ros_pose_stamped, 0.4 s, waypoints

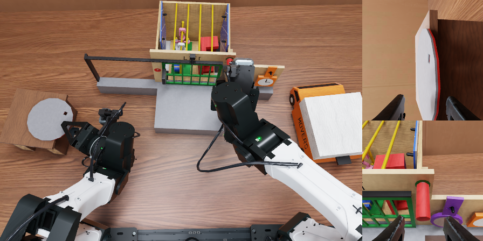R 376 -97 218, 90 -6 -44, -7 -100 1, 37. L 282 316 129, 55 82 -17, -4 -17 -98, 35. Camera 32 31 893, 33 0 -94, -2 -100 0
right_pose: {position: {x: 0.3759, y: -0.0974, z: 0.2185}, orientation: {x: 0.847, y: -0.027, z: 0.530, w: 0.022}}
right_gripper: {position: 0.0369}
left_pose: {position: {x: 0.2824, y: 0.3156, z: 0.1291}, orientation: {x: -0.738, y: 0.201, z: -0.207, w: 0.610}}
left_gripper: {position: 0.0354}

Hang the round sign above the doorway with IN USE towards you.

right_pose: {position: {x: 0.3755, y: -0.0970, z: 0.2194}, orientation: {x: 0.845, y: -0.028, z: 0.533, w: 0.021}}
right_gripper: {position: 0.0379}
left_pose: {position: {x: 0.2886, y: 0.3235, z: 0.1211}, orientation: {x: -0.735, y: 0.229, z: -0.193, w: 0.609}}
left_gripper: {position: 0.0355}
